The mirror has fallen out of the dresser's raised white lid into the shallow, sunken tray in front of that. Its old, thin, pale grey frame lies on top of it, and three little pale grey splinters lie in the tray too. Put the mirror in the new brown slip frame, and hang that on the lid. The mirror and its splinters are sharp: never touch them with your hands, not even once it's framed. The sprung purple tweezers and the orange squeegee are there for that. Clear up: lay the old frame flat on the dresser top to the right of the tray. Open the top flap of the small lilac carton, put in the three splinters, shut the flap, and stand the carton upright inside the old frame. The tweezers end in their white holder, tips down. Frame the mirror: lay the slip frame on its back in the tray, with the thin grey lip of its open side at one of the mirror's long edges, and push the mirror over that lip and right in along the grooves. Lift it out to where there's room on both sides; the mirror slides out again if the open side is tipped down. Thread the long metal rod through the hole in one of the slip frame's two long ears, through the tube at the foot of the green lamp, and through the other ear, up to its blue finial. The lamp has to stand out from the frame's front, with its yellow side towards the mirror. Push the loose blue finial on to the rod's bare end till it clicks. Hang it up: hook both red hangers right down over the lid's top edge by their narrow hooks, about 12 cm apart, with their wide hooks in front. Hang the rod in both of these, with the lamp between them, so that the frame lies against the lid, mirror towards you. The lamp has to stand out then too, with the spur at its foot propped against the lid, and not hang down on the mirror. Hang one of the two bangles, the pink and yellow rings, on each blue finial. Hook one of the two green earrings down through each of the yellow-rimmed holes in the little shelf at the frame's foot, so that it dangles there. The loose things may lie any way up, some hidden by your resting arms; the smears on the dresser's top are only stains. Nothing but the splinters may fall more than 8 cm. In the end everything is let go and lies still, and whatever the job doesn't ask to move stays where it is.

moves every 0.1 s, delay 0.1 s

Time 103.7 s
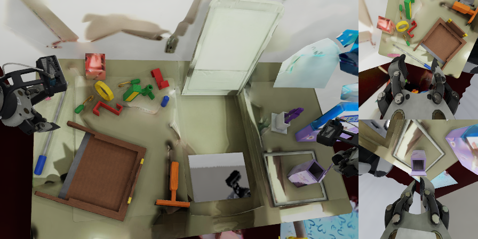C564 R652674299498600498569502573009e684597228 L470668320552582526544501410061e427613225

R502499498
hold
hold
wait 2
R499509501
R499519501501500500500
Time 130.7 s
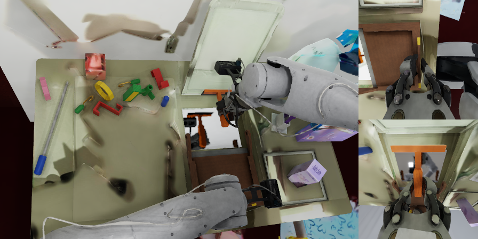C564 R583698343493599510599506514020e637594291 L595705276550586507514500401007e490651242

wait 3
L500506500500501501494
L501511500
L501512500
L500510500
L500509500499500501494
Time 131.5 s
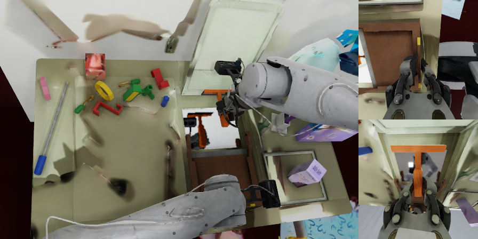C564 R583698343493599510599506514020e637594291 L595709277549587507513500401007e491651243

L500509499
L500508499
L500508499
L500506499
L500503499500500500522
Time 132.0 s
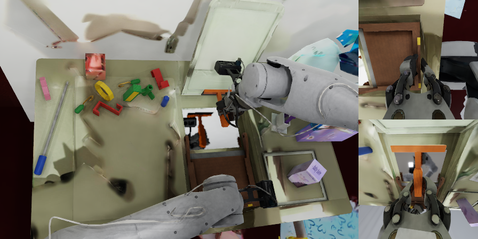C564 R583698343493599510599506514020e637594291 L595713277549587506513499401007e492651242

L500501499500500500522
L499502499500500501518
L499502499
L499502499
L499501500
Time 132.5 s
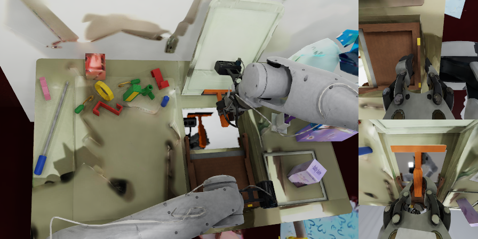C564 R582698343493599510599506514020e636594291 L595713276548587506513499401027e491651242

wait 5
R500508499 L492487499
R501516499 L485474499
R501518498 L486471500
R500518499 L481474502500499499500
R499519499501500499490 L474476504500497499500
R500519499 L472478505501496499500
